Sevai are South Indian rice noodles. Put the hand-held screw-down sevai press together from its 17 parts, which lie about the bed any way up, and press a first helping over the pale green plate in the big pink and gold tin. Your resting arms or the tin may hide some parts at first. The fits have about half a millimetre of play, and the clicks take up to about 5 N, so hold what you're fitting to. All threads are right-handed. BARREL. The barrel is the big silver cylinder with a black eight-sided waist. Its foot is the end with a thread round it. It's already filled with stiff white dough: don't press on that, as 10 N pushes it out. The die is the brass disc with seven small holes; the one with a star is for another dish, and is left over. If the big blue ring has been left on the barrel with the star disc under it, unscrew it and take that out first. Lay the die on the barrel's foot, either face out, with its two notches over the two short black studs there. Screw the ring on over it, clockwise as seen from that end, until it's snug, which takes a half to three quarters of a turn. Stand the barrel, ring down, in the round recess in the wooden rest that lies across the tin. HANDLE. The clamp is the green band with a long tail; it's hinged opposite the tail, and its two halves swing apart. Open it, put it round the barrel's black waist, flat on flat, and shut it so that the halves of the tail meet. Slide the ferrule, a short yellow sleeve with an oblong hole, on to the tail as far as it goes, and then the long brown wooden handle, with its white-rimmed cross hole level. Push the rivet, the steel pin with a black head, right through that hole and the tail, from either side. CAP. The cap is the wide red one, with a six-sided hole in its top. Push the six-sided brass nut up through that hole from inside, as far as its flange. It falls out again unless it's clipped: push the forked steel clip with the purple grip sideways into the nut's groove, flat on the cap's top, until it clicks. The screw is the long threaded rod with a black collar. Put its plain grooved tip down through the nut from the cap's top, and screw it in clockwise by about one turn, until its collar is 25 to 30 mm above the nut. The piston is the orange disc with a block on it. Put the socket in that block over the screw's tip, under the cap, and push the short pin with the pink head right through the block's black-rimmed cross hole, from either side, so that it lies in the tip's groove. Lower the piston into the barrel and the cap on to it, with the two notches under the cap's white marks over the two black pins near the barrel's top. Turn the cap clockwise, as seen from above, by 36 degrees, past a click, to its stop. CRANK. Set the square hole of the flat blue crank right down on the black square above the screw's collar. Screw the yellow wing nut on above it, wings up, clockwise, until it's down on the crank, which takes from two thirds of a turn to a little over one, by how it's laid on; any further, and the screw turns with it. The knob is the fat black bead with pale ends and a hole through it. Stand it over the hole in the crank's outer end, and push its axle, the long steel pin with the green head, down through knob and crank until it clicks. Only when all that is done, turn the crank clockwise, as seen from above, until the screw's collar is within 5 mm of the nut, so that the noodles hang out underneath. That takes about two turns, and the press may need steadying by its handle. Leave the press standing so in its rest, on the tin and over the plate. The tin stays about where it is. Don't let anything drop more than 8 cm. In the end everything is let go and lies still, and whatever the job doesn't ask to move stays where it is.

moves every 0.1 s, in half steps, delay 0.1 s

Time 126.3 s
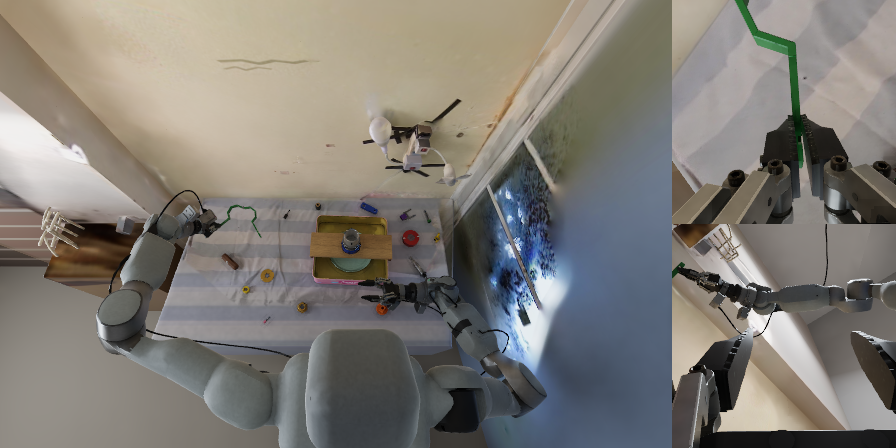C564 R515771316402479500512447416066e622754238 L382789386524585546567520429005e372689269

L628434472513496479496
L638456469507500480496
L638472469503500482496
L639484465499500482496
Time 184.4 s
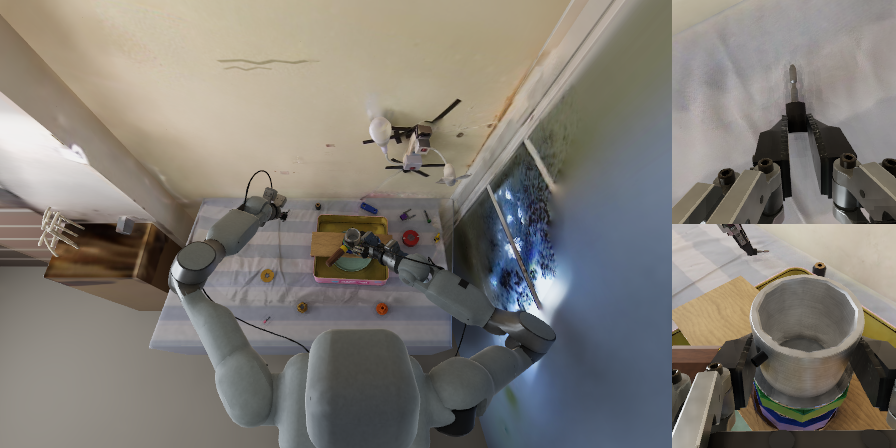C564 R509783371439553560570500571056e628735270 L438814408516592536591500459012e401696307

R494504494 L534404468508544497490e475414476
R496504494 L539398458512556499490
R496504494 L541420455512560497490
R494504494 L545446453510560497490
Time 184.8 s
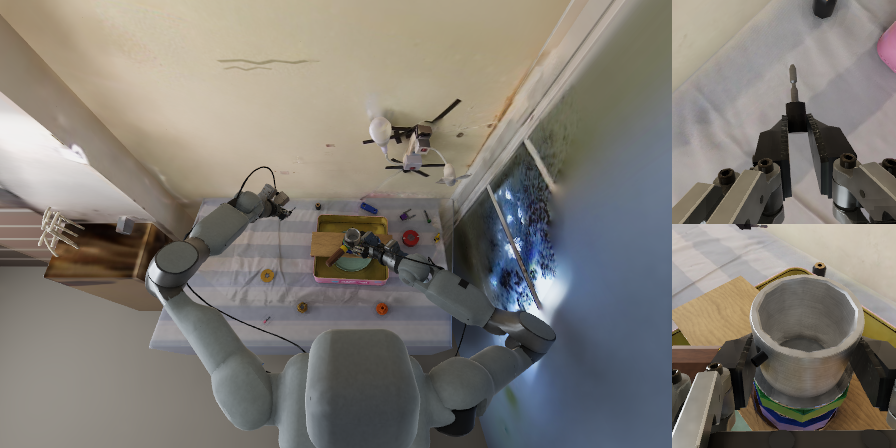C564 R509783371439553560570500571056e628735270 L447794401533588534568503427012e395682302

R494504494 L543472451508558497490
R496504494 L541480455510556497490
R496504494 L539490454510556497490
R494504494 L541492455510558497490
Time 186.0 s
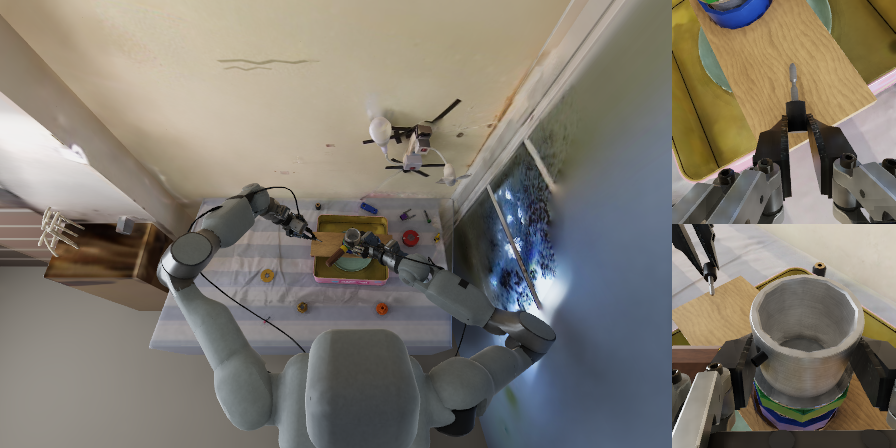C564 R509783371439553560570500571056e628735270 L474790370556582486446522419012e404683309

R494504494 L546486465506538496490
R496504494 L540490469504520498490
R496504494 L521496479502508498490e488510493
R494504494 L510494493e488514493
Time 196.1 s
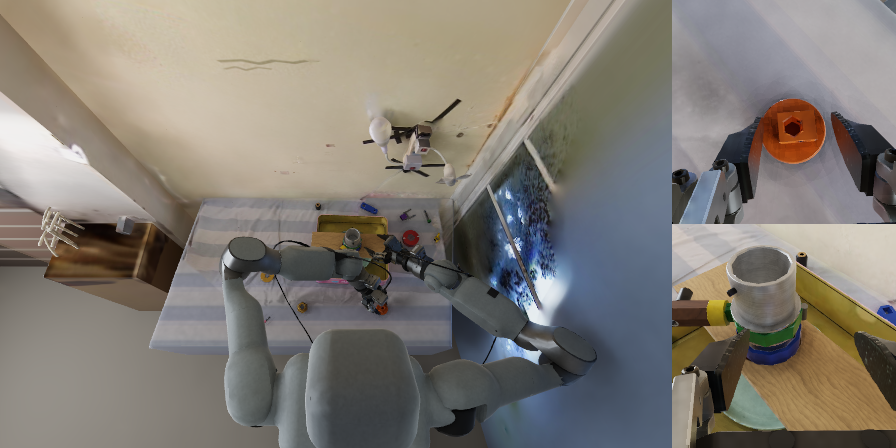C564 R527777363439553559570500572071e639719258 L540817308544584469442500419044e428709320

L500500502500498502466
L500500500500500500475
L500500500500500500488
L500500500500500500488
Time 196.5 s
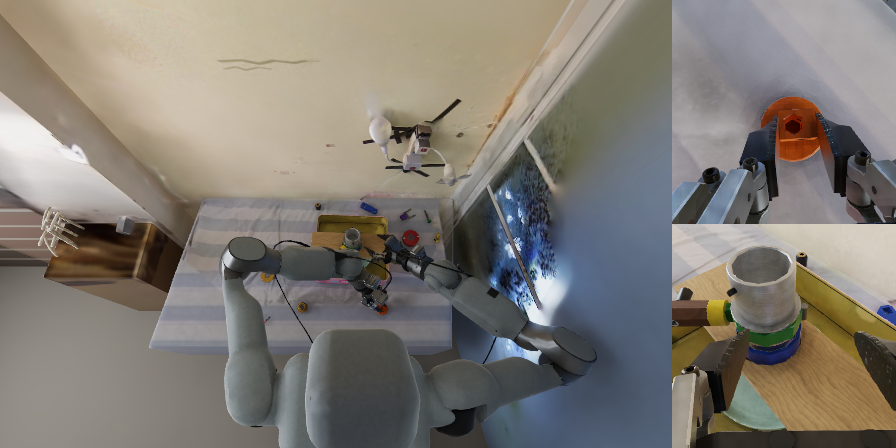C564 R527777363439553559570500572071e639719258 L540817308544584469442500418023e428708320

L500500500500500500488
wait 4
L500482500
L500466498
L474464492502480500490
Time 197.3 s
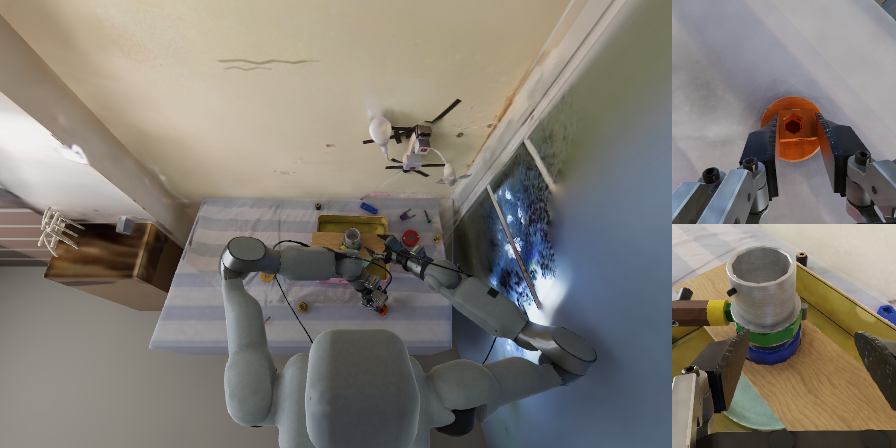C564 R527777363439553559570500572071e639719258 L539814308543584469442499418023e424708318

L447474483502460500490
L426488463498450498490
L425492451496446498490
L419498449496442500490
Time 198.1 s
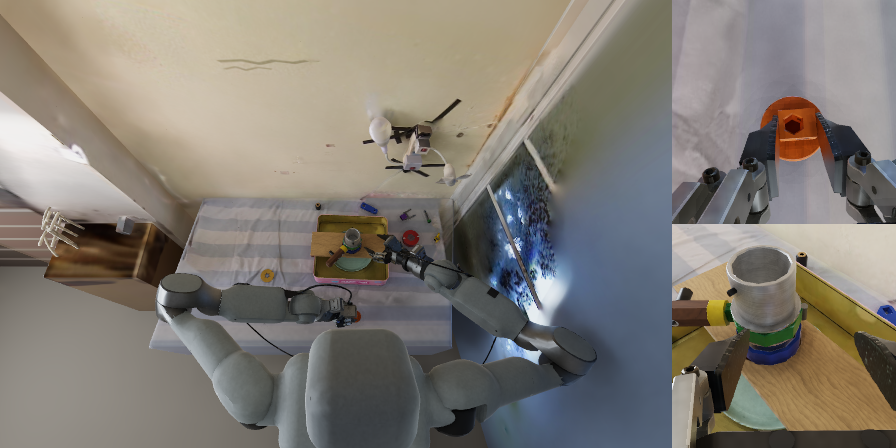C564 R527777363439553559570500572071e639719258 L509811299552585511518502402023e387713292

L472530470496480500490
L491520485498492498490
L494510496e502494506
Le505490510
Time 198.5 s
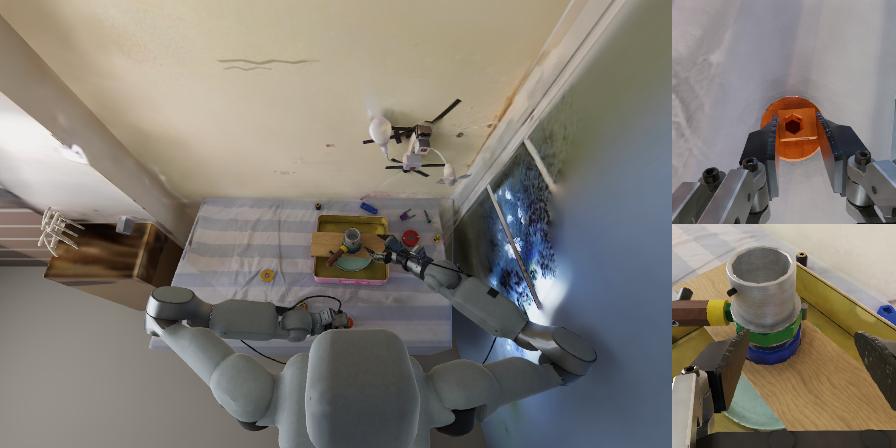C564 R527777363439553559570500572071e639719258 L506815295552584514526500403023e383714285

hold
hold
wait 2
L500504502
L500510502
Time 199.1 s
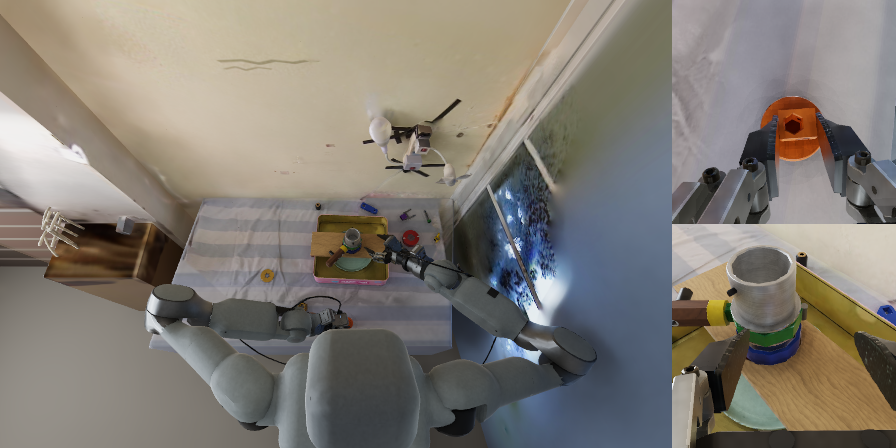C564 R527777363439553559570500572071e639719258 L506815295552584514526500403023e384713287

L498512500
L498512498e511490519
L500508496e509488519
L498504500
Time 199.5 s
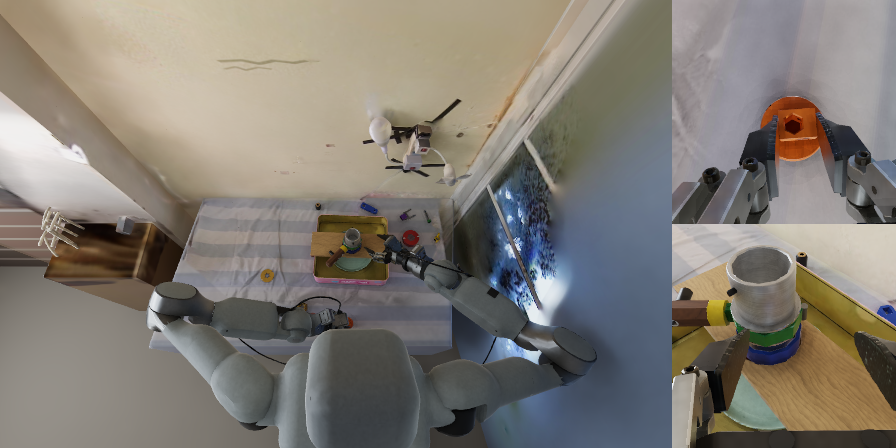C564 R527777363439553559570500572071e639719258 L506817295552584514526500403023e384713288

hold
hold
L498502500500500500529
L498502500500500500529
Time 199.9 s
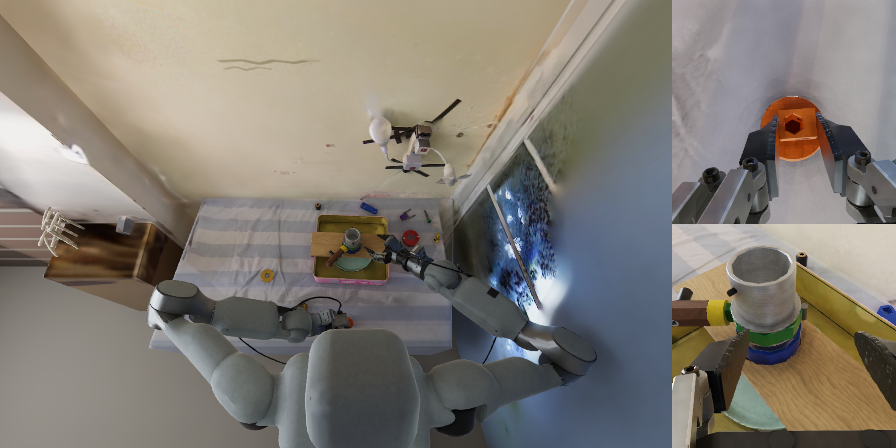C564 R527777363439553559570500572071e639719258 L506817295552584514526500403025e385712289

L498500500500500500523
L500500498500500500508
hold
hold
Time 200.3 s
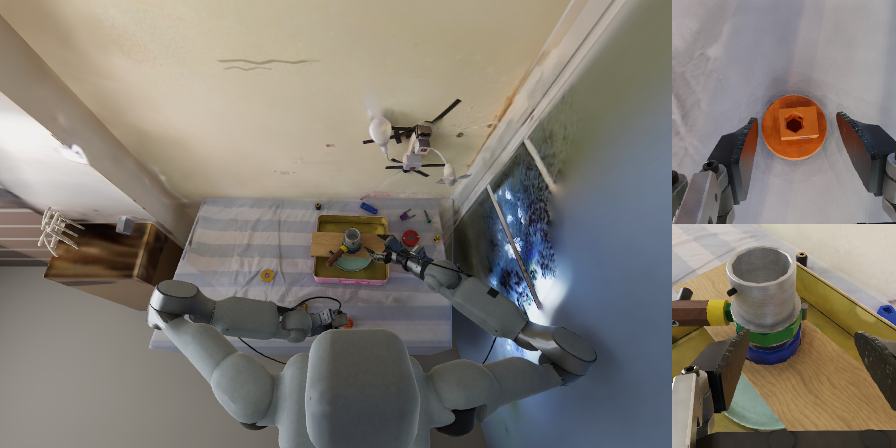C564 R527777363439553559570500572071e639719258 L506817295552584514526500403051e384712288

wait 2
L490484497
L482468495
L462454502500496498500
L443446506502492496500e447438428
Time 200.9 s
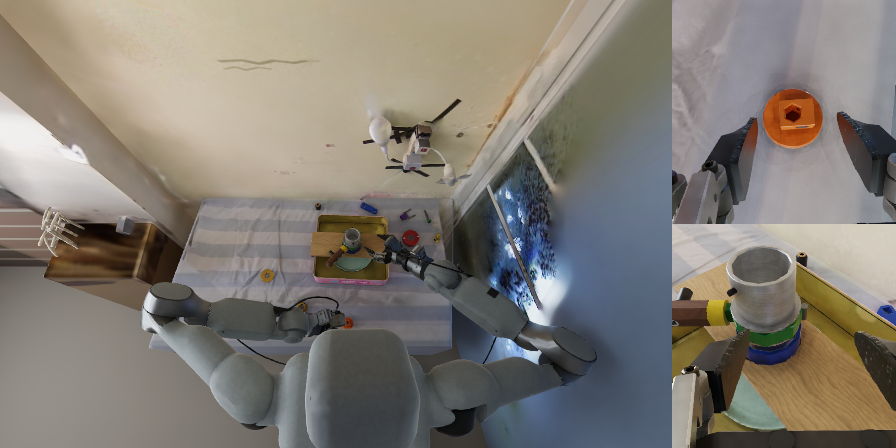C564 R527777363439553559570500572071e639719258 L503813295552584514526500404051e381709284

L409466518505482490500e430438375
L384488525507476484500
L362506527505470486500
L360506531505470488500
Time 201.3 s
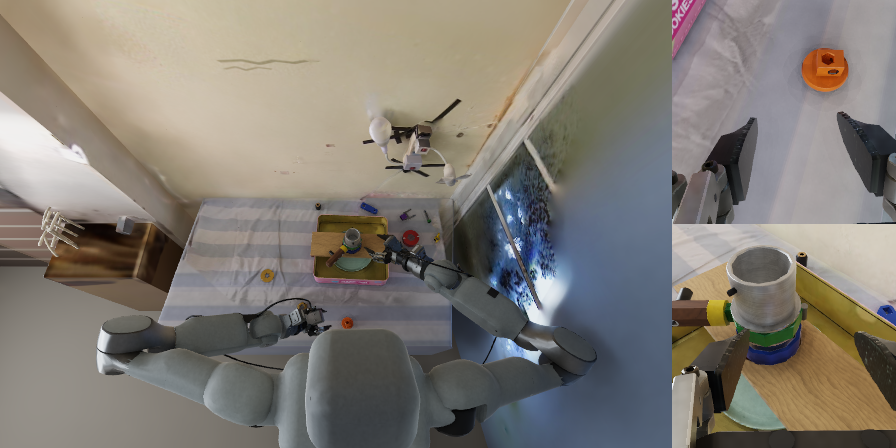C564 R527777363439553559570500572071e639719258 L481807299558578526540501408051e369697255

L372504532505472488500
L382504530507474490500
L406504524505480492500
L429506515502486494500
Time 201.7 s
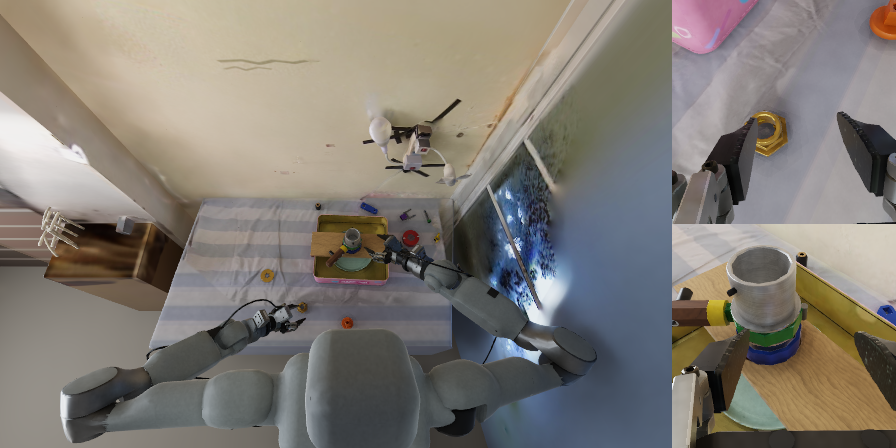C564 R527777363439553559570500572071e639719258 L461807304558572537554500416051e366693230

L463502510502492498500
L486502505
hold
hold
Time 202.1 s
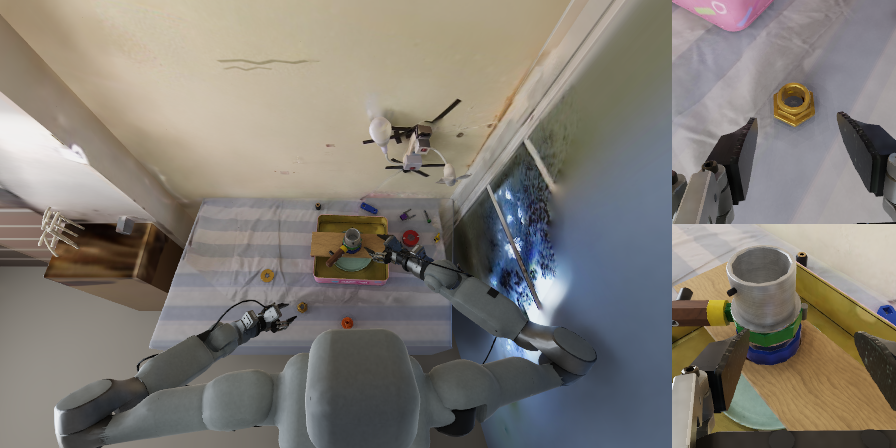C564 R527777363439553559570500572071e639719258 L454808305558571541558500418051e366692226

hold
L511512509
L523526516500504500500
L531536514
L527540516
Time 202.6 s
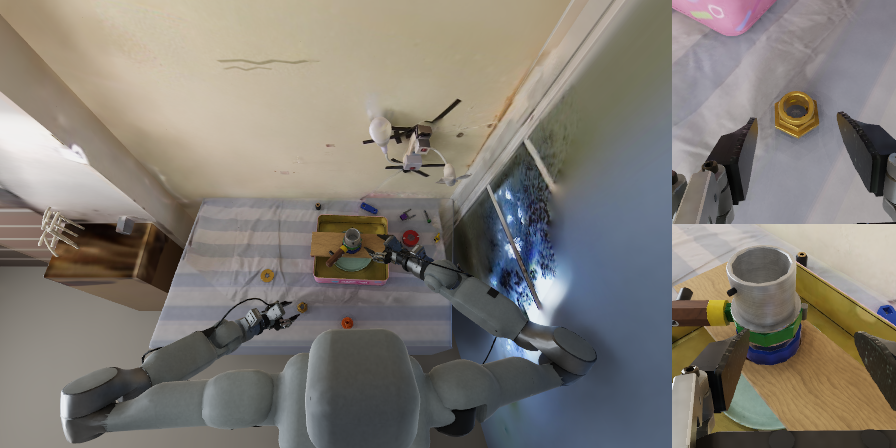C564 R527777363439553559570500572071e639719258 L458811309558570541557501418051e366694235

L525536512
L521532509
L512520503
L504508498
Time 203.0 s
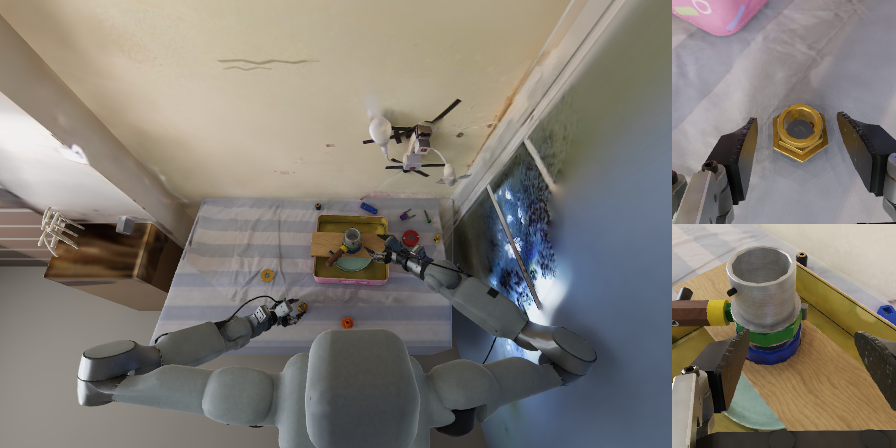C564 R527777363439553559570500572071e639719258 L462816311558571540557501418051e366696247

hold
hold
hold
L500502500498500500464
L500502500500500500464
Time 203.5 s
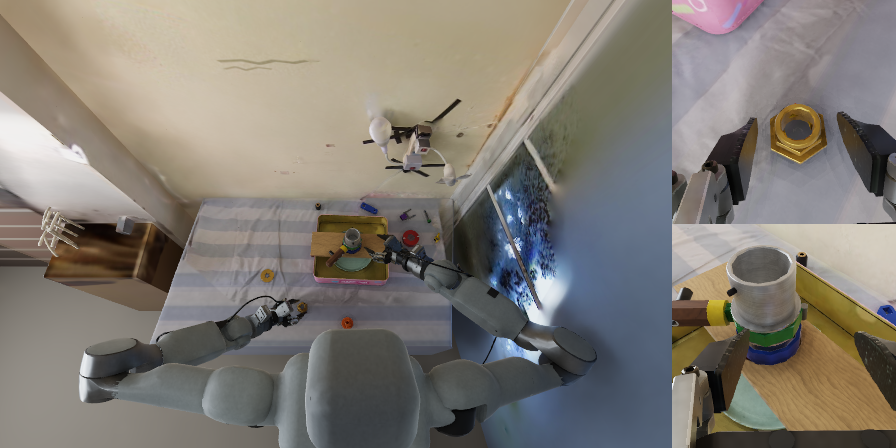C564 R527777363439553559570500572071e639719258 L462817311558571540557500418047e366696248

L500500500500500500474
L500500500500500500487
L500500500500500500486
L500500500500500500486
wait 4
L500480500
L502462498
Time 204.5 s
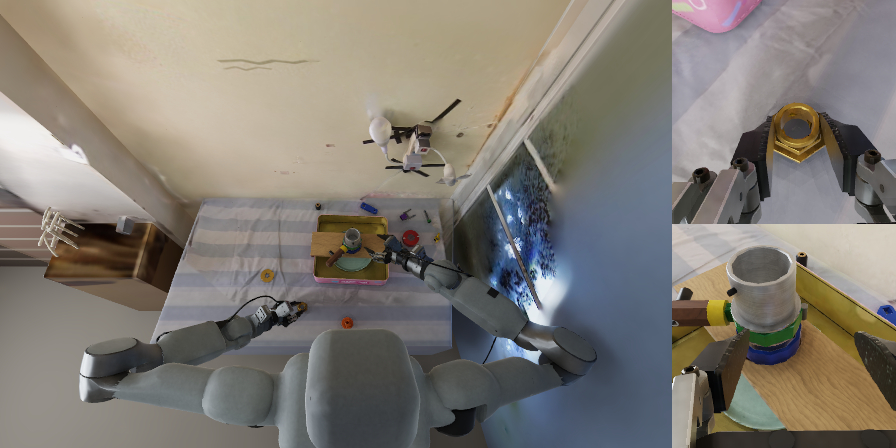C564 R527777363439553559570500572071e639719258 L462817310558572539556500417030e366696248

L539454487502510498490
L574458469502520498490
L604464449500528498490
L620468440500532498490
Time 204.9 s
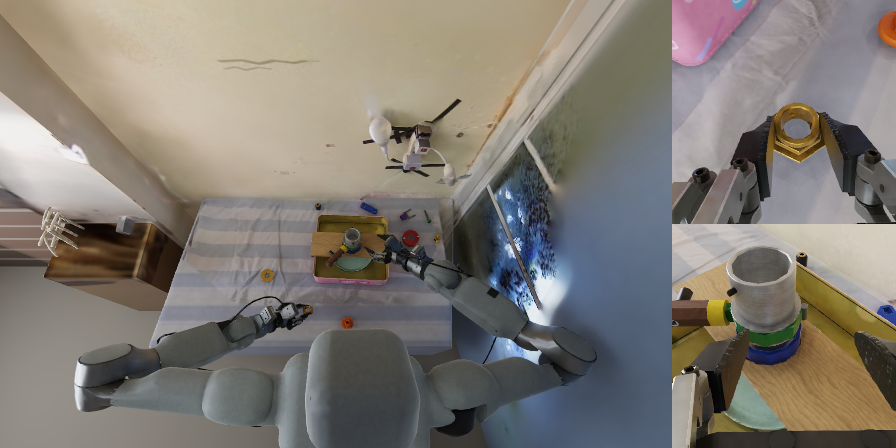C564 R527777363439553559570500572071e639719258 L471810306561571534549500413030e366695247

L620472440502532498490
L610474441500530498490
L575496459500522498490
L543514479500512498490e517528545
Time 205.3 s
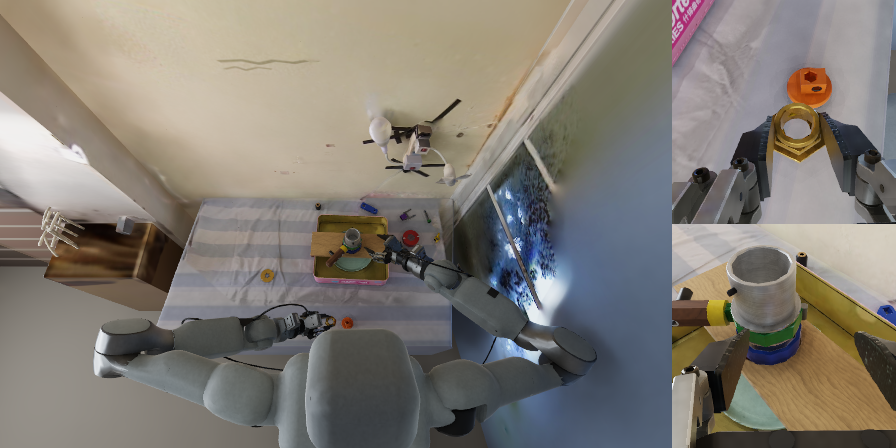C564 R527777363439553559570500572071e639719258 L494805294568571520528500404030e369699262

L515518491e507520516
L504506498
hold
hold
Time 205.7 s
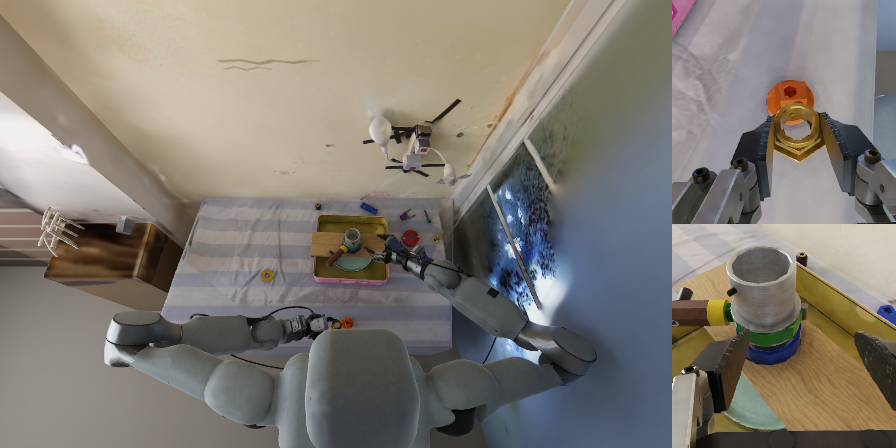C564 R527777363439553559570500572071e639719258 L496808293568571519526500404030e372702268

hold
L514502505
L528504508
L534502506
L530502506
L524502506
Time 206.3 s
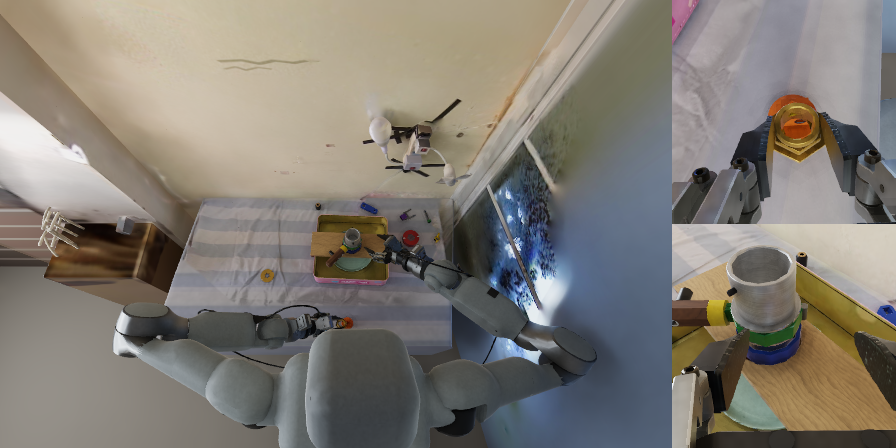C564 R527777363439553559570500572071e639719258 L502808294568571519526500404030e374704273

L518502503
L514502503
L512506503
L510508503
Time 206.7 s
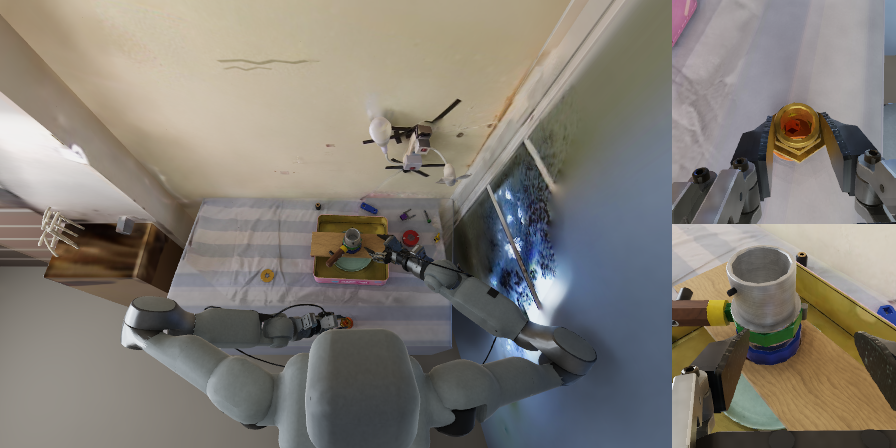C564 R527777363439553559570500572071e639719258 L505809295568571519526500403030e376706277

L510510503
L508508503
L504504500
hold
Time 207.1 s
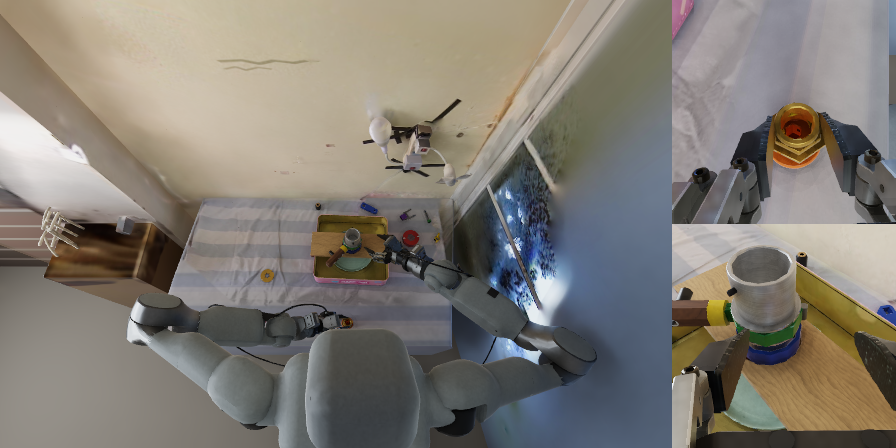C564 R527777363439553559570500572071e639719258 L506810295568571519526500403030e378708279

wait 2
L502502500
hold
L500504500
L500504500
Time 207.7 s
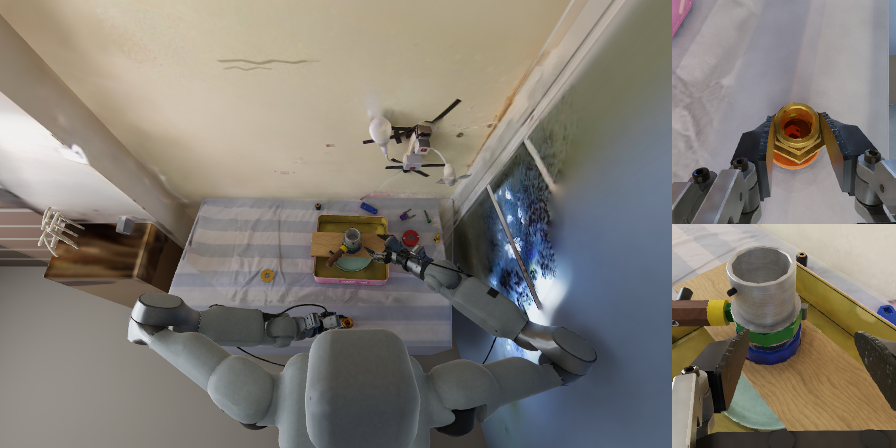C564 R527777363439553559570500572071e639719258 L506811295568571519526500403030e378708279

L500504500
hold
hold
L500500500
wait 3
R500500500500500500517 L500500500500500500514
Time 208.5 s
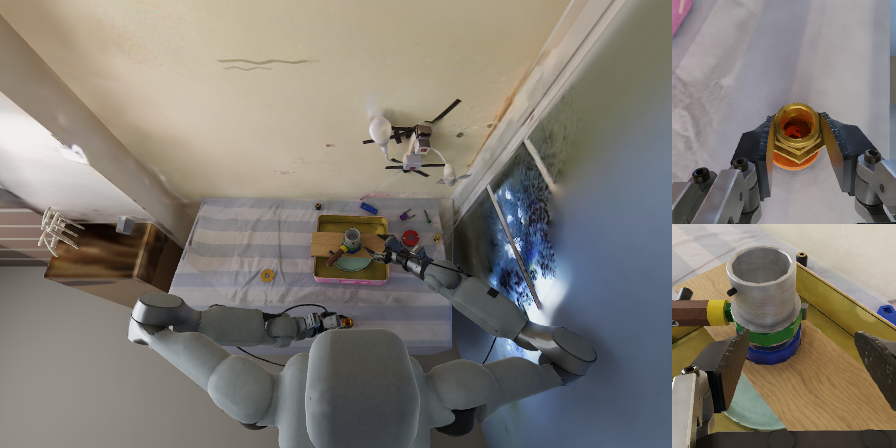C564 R527777363439553559570500572071e639719258 L507811295568571519526500404030e378708280

R500500500500500500517 L500500500500500500514
R500498500500500500512 L500500500500500500511
hold
hold
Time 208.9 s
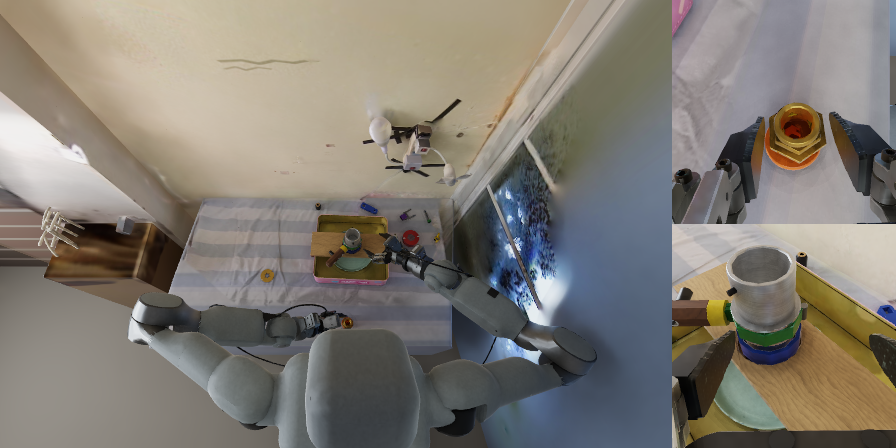C564 R527777363439553559570500572087e639719257 L507811295568571519526500404042e378708279

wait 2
R514510503502502500500 L498496500
R528520506502506500500 L494494498
R551538509502512502500 L492492497
R567546512506516504500 L492492499
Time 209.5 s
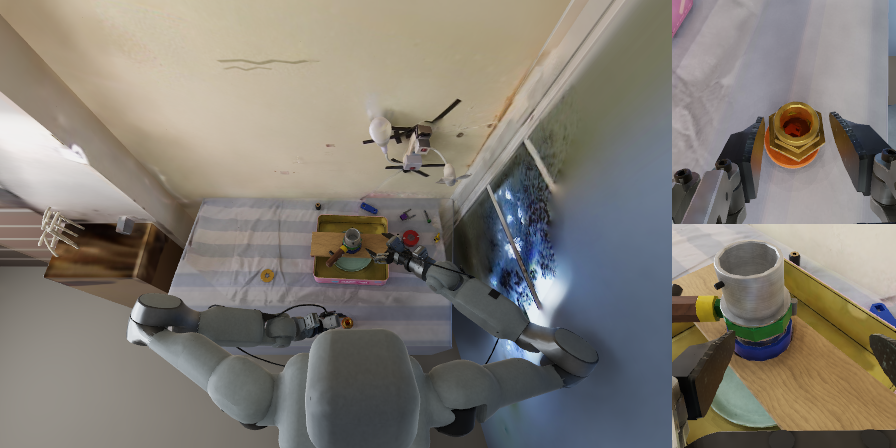C564 R530779365440551562572500570087e640718256 L506810295568571519526500404042e377708279

R597552514508524503500 L492490499
R615550516508528505500 L490488497
R623546518508528507500 L490484497
R627544518508530505500 L492484497
